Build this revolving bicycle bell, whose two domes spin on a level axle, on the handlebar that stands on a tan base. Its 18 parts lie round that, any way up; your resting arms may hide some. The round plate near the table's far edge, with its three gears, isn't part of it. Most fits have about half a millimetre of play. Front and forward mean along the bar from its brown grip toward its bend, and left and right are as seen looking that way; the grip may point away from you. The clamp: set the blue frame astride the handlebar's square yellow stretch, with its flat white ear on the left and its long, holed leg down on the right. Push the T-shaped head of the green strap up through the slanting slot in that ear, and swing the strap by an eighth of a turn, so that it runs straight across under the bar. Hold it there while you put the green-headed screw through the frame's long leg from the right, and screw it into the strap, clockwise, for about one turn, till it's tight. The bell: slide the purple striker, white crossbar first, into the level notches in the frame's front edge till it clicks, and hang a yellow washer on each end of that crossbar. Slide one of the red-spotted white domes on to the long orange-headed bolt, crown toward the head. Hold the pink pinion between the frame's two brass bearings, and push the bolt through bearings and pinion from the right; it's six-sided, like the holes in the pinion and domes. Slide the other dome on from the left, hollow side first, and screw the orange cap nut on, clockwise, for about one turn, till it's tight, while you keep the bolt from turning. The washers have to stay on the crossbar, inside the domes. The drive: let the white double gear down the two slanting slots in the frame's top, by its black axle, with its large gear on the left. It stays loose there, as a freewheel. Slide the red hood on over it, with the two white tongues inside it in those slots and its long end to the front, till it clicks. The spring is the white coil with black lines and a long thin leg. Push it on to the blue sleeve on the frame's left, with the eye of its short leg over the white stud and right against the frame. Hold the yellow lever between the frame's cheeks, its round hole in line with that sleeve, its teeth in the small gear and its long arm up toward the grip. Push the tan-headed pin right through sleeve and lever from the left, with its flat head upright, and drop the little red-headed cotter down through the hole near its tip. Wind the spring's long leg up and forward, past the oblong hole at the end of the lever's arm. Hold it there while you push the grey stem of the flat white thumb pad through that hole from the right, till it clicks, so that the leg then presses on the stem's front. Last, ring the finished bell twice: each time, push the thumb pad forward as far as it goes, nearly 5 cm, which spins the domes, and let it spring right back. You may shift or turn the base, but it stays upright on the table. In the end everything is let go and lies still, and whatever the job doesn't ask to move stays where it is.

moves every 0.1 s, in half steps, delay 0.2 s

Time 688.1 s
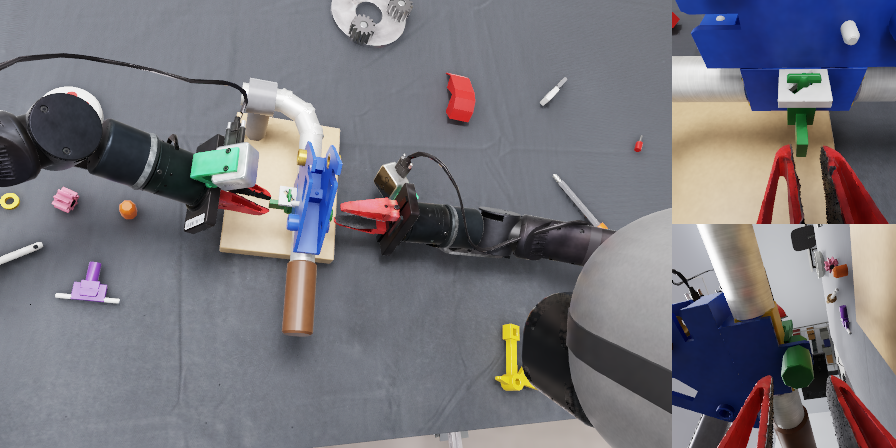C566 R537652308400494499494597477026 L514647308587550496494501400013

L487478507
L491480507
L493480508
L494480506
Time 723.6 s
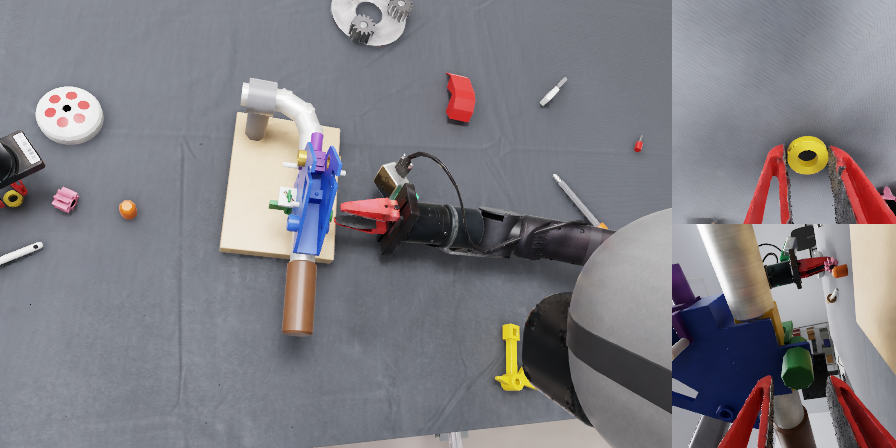C566 R537652308400494499494597477026 L435670314500600501580499561021

L500464496
L500464498
L500462498
L500462498
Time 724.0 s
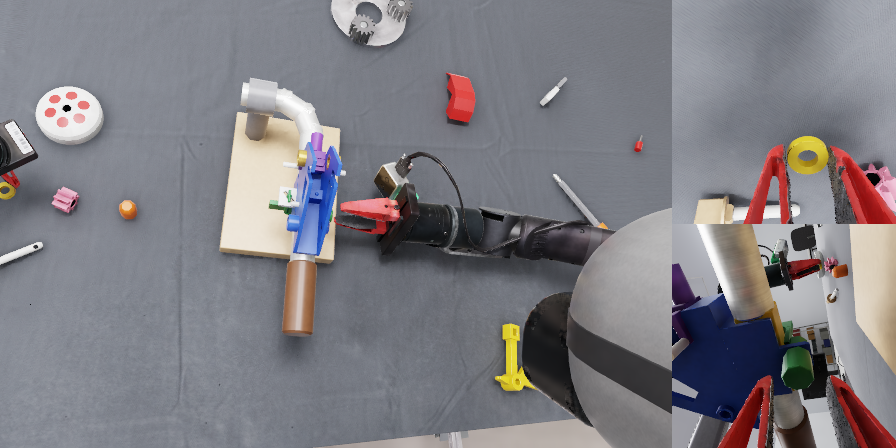C566 R537652308400494499494597477026 L434664313500600501579499561021

L500464498
L498474498
L500472498
L500468496
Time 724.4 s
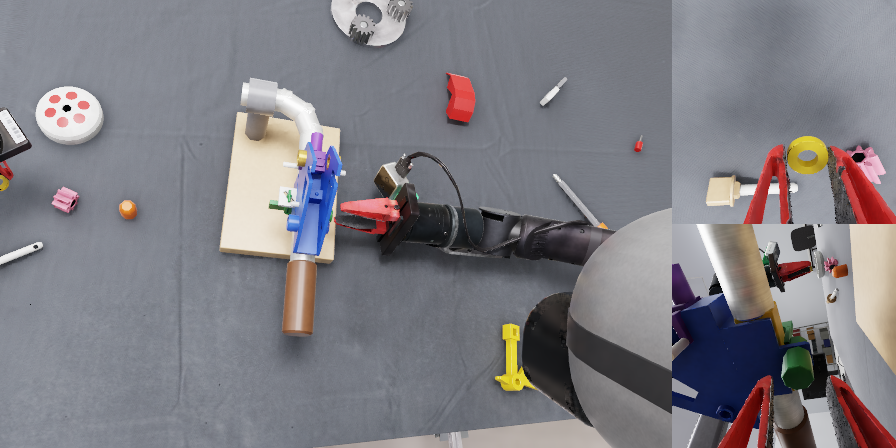C566 R537652308400494499494597477026 L434659314500600501579499561021

L500462498
L500468498
L500480498
L500490496
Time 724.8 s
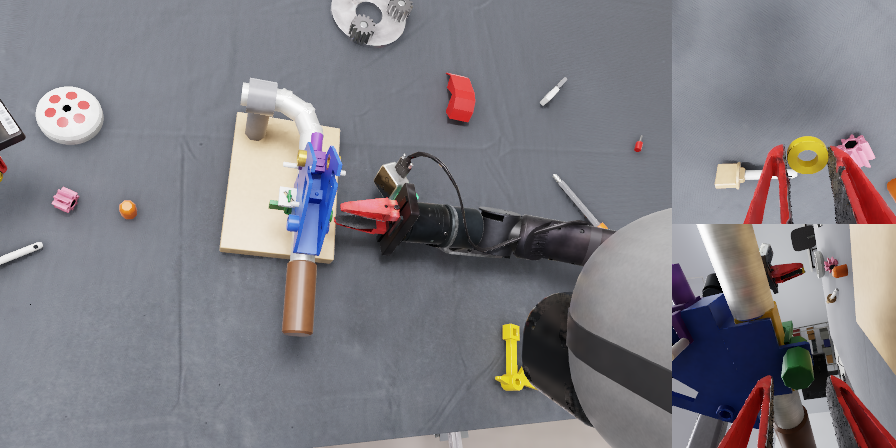C566 R537652308400494499494597477026 L434654314500600501579499561021

L500494494
L500494494
L502496496
L502496496
L500496498
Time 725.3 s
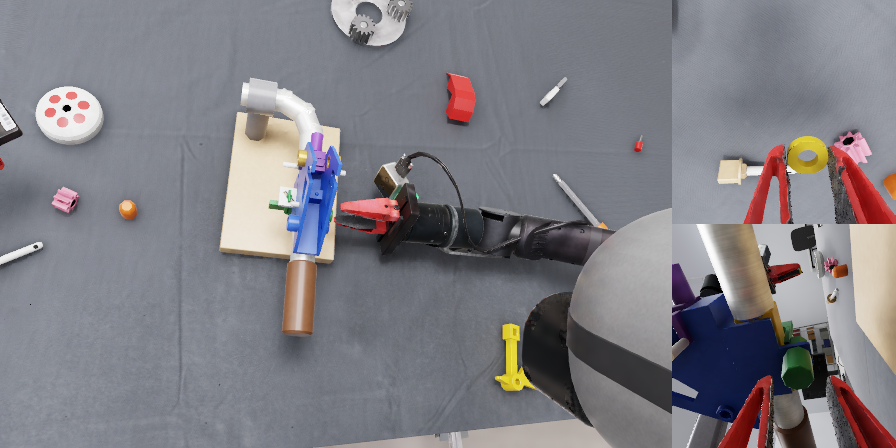C566 R537652308400494499494597477026 L434653314500600501579499561021

hold
hold
hold
hold
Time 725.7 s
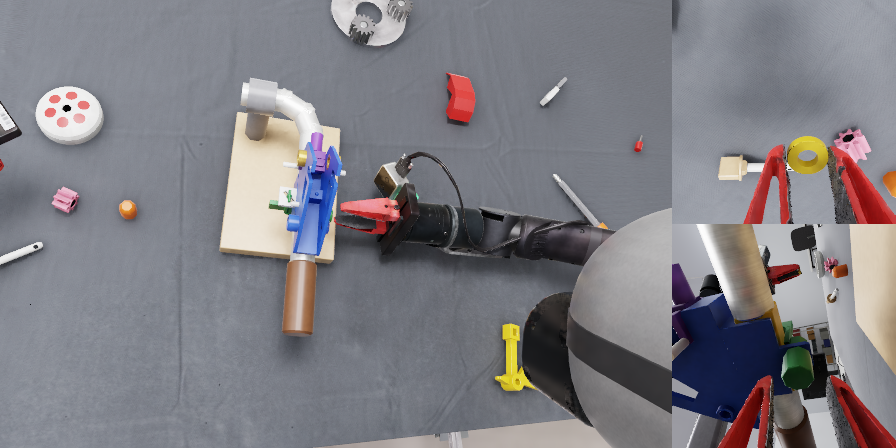C566 R537652308400494499494597477026 L434653313501600501579499561021

L504500498498498498490
L516504495496498494490
L533510490493496487490
L551516486490494479490
L568520481486492473490
L582522478482490469490
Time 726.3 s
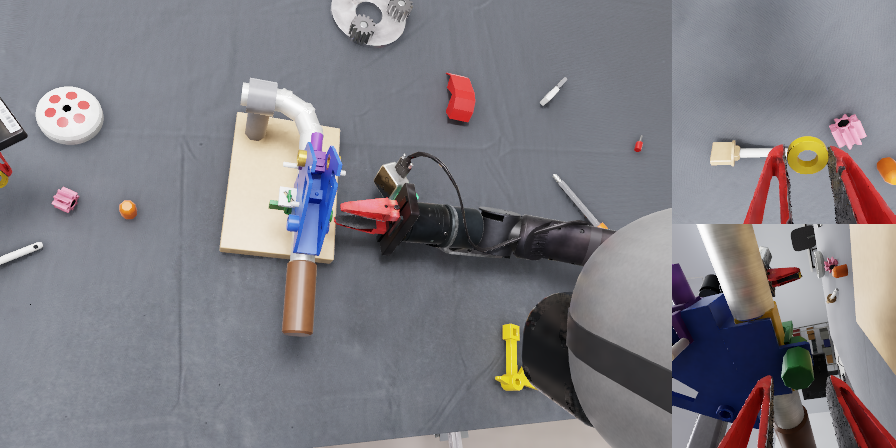C566 R537652308400494499494597477026 L439653311509599496577496564021

L592520475478488466490
L602514475475484462490
L610506476473482460490
L612498478471480458490
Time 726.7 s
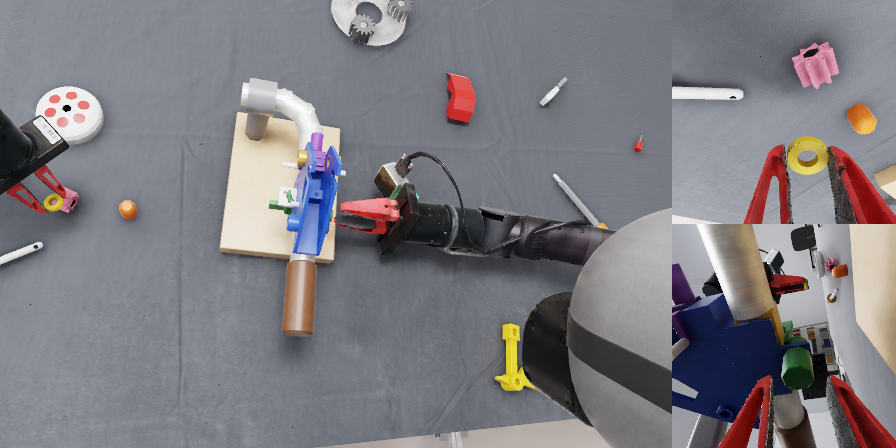C566 R537652308400494499494597477026 L457655305534592483568488572021

L614492482471480456490
L611486488469476456490
L609478494465474457490
L600472501465474457490
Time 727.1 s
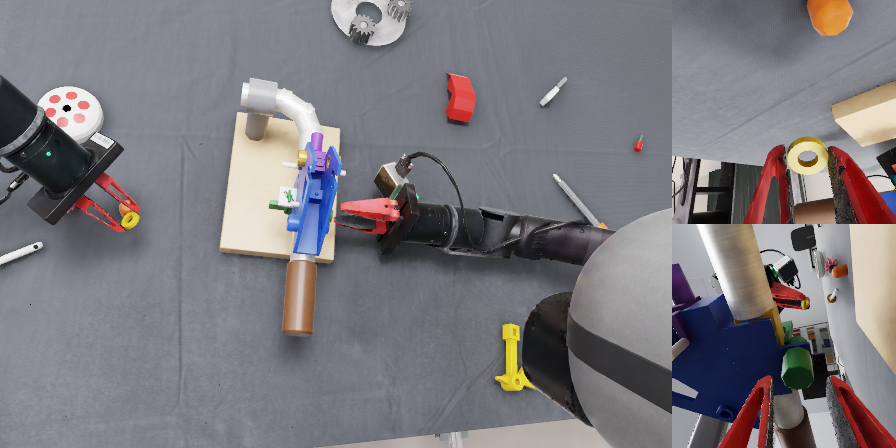C566 R537652308400494499494597477026 L480652302565572474551485585021

L594468509465474459490
L585468516465474461490
L577470522465474463490
L566472527464474467490
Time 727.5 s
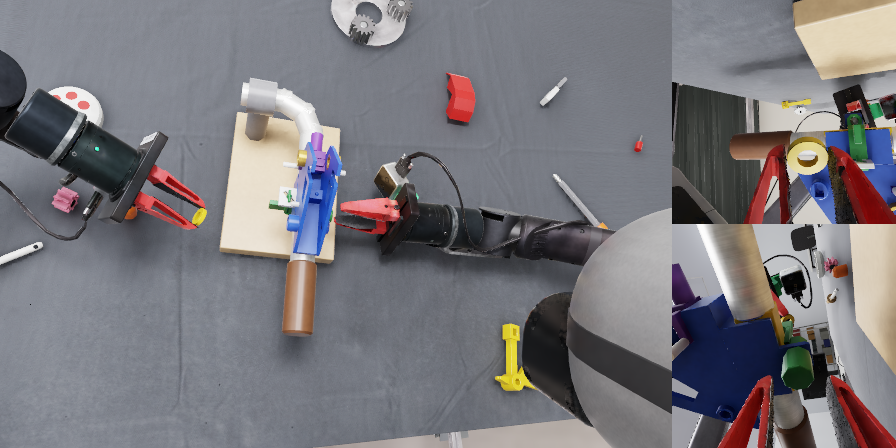C566 R537652308400494499494597477026 L498643303587542474531496595021

L556474530466476469490
L548478534470478474490
L540486531472480478490
L530490528475482480490
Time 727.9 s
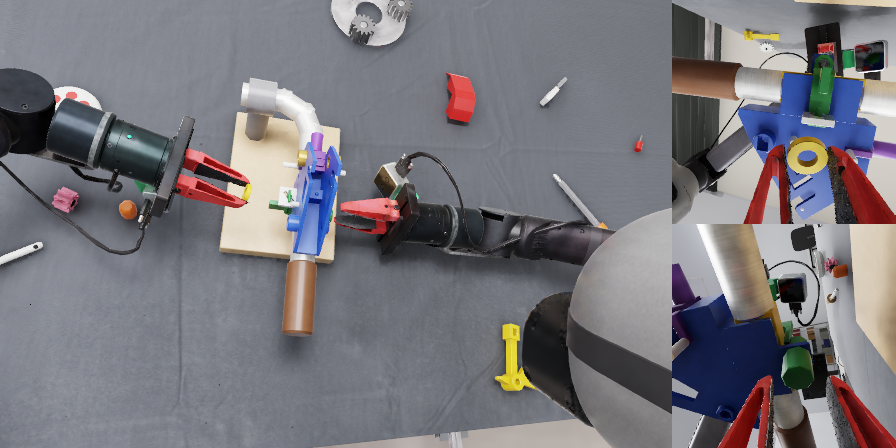C566 R537652308400494499494597477026 L509636309597516483514514598021

L522494524479486484490
L517500517485490489490
L511502511490494493490
L506506504
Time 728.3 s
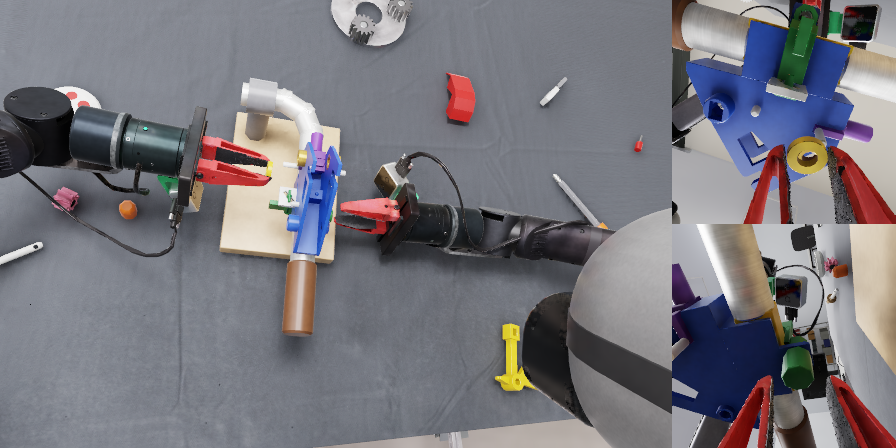C566 R537652308400494499494597477026 L514632314600502492507527596021

L504508502
L504508502
L504506500
L502504500
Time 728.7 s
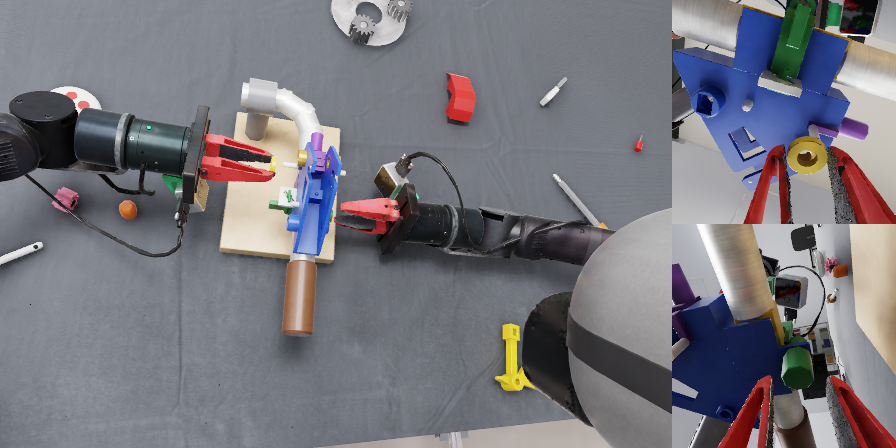C566 R537652308400494499494597477026 L514633315600501493507528596021

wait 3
L502500502
L502500504500498498490
L504500504
L504500502500498498490
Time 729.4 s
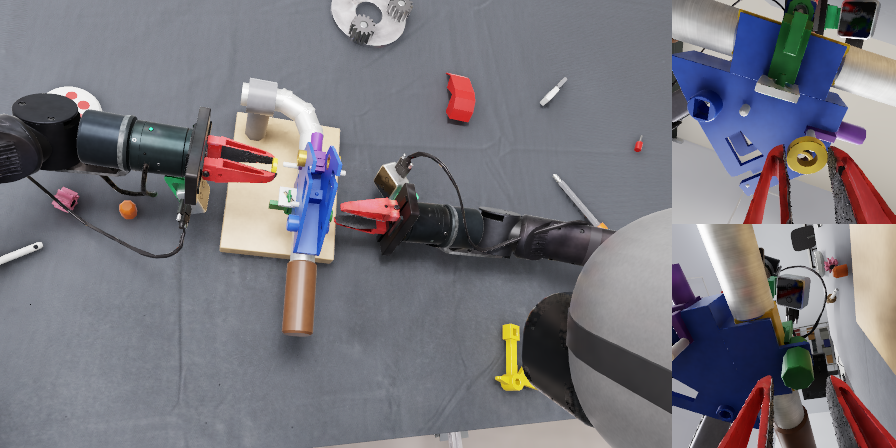C566 R537652308400494499494597477026 L515633315600500494506529595021

L504500504
L504500504500498498490
L504498502500498496490
hold
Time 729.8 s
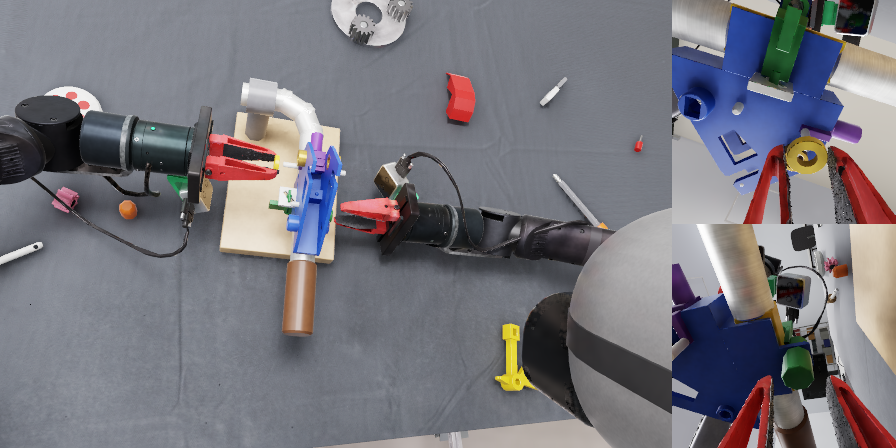C566 R537652308400494499494597477026 L515633316600499495505530595021

hold
hold
hold
L504500498
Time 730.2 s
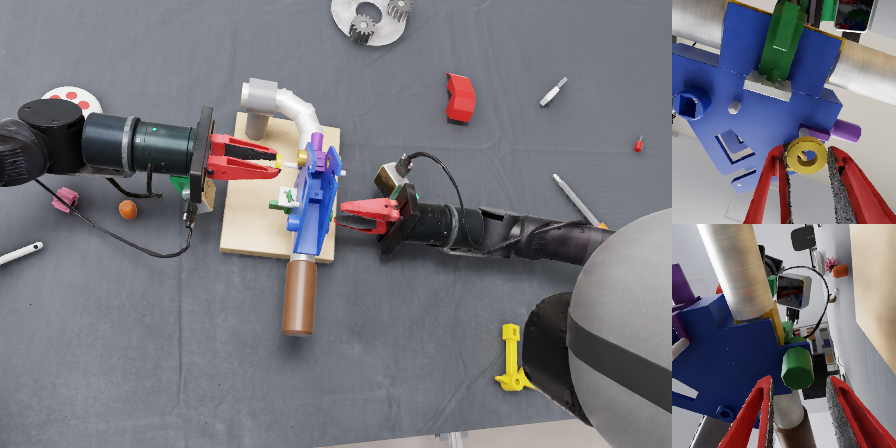C566 R537652308400494499494597477026 L516633316600498496505529595021

L506500498
L508500499
L506500496
L506500494
L506500496
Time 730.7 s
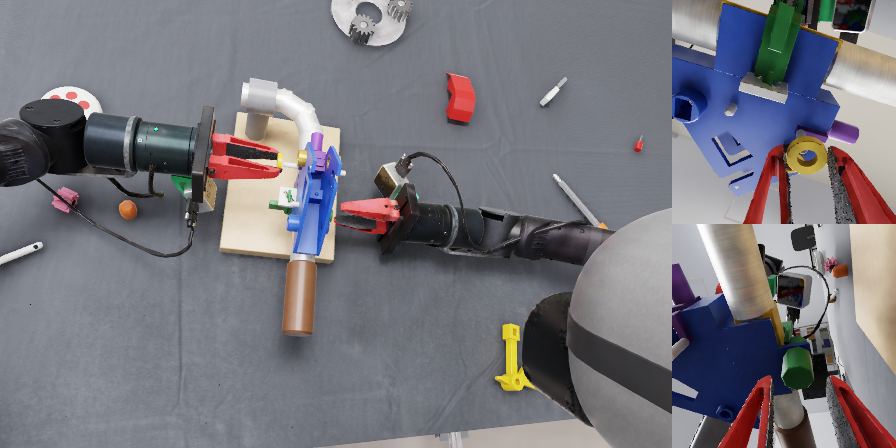C566 R537652308400494499494597477026 L516633316600498496504529596021

L506500496
L508500497
L508500497
L508500499
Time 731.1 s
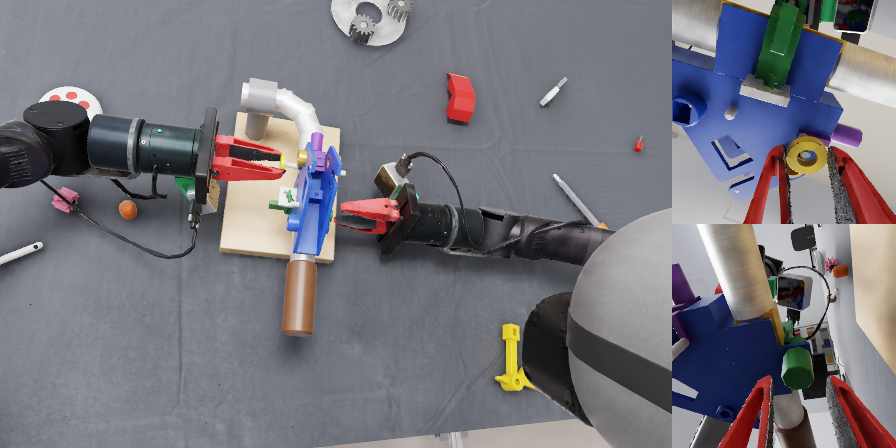C566 R537652308400494499494597477026 L517633316600498496504529595021

L506500498
L506500496
L506500496
L508500497
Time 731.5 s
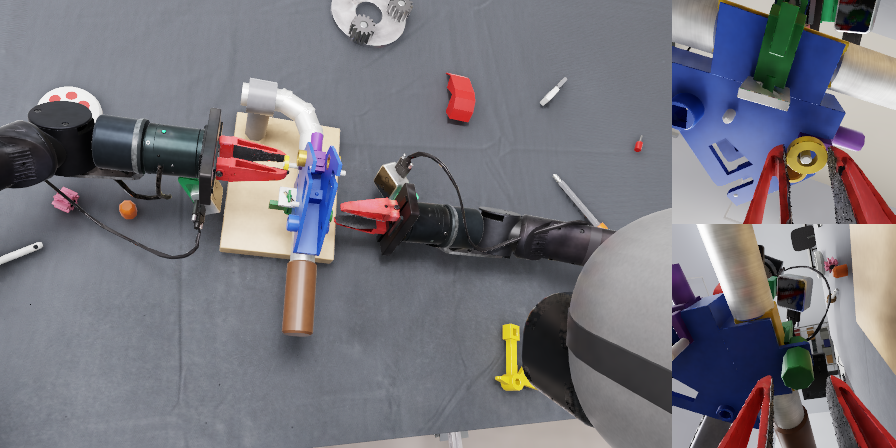C566 R537652308400494499494597477026 L518633316600498496504529595021

L508500499
L506498498
L502500496
hold
